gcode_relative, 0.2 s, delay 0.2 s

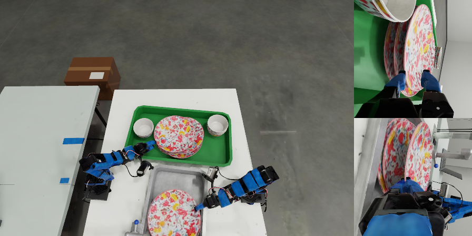R -96 -98 101, -35 82 -45, -17 42 89, 2. L 164 112 94, 57 -72 -40, 26 -30 92, 29. Camera -199 -33 934, 53 4 -85, 5 -100 -1

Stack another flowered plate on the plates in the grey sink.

T1 G91 G1 X0.0 Y0.0 Z0.0 A0.0 B0.0 C0.0 S0.0
T2 G91 G1 X-0.3 Y-0.1 Z0.2 A0.0 B0.0 C0.0 S30.0
